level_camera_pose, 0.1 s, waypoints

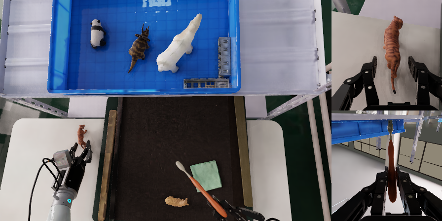R 60 540 -96, -72 -7 69, -70 7 -72, 13. L -449 866 73, -16 62 77, 98 0 20, 51. Camera 895, -10 97 24, 99 10 0
R515635226428493569430507428013 L388717268484562577598500520051

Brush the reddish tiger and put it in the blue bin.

R515635226428493569430507428000 L388716269484562577598500520000
